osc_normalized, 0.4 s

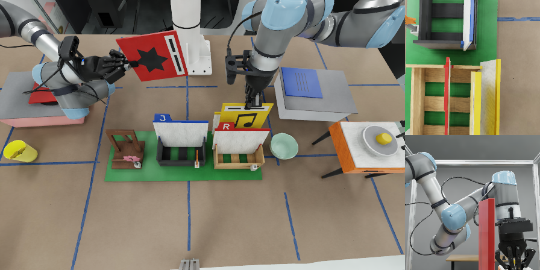R 388 -162 351, 1 98 17, 100 -1 0, 6. L 505 205 274, 9 1 -100, -99 4 -9, 6. Camera 853 14 801, -42 6 -91, 5 100 4

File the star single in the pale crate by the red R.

[0.000, 0.000, 0.000, 0.000, 0.000, 0.000, 0.99, 0.004, 0.000, -0.051, 0.000, 0.000, 0.000, 0.99]
